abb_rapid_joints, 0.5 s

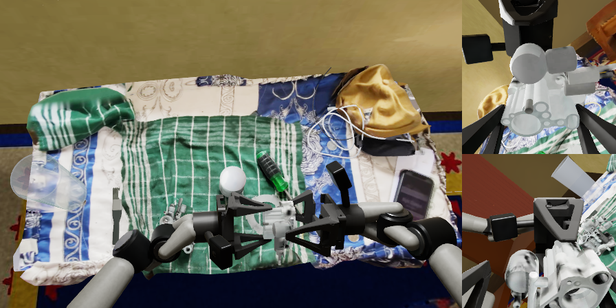R joints -24 66 -40 -95 75 22 -77, 394 -152 190, 0 100 0, 64 0 -77, 89. L joints -13 23 -40 -86 -8 -45 -37, 399 -118 162, 1 -100 -1, -78 0 -63, 63. Camera 270 -8 881, 35 -7 -93, -6 -100 5
T_ROB_R: MoveAbsJ [-23.9,66.2,-40.3,-95.1,74.7,22.1,-76.7], vmax, fine, tool0;
T_ROB_R: g_MoveTo 89.4;
T_ROB_L: MoveAbsJ [-12.6,23.1,-40.5,-85.7,-7.9,-44.6,-37.4], vmax, fine, tool0;
T_ROB_L: g_MoveTo 62.9;

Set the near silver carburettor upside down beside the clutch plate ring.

T_ROB_R: MoveAbsJ [-24.5,66.8,-37.9,-89.2,71.1,22.0,-84.7], vmax, fine, tool0;
T_ROB_R: g_MoveTo 89.7;
T_ROB_L: MoveAbsJ [-12.6,23.0,-40.4,-85.5,-8.0,-45.4,-37.6], vmax, fine, tool0;
T_ROB_L: g_MoveTo 45.6;
